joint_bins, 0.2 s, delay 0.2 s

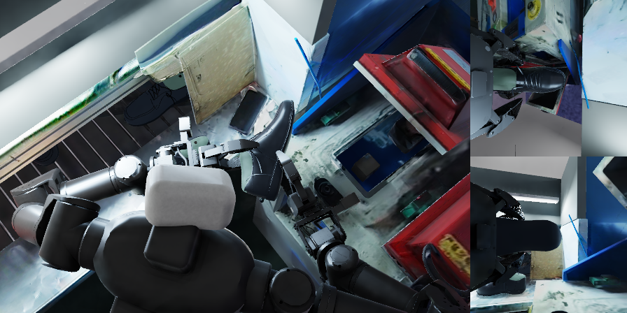R joints 95 -88 -46 -146 -141 -23 32, 365 -130 344, 74 67 2, 3 0 -100, 87. L joints -14 44 -46 -127 128 8 4, 367 -93 347, 42 -90 5, -2 4 100, 92. Camera -113 -152 1530, 35 10 -93, 26 -96 0

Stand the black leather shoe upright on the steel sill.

128 128 128 128 128 128 128 125 123 128 123 128 130 124 129 255
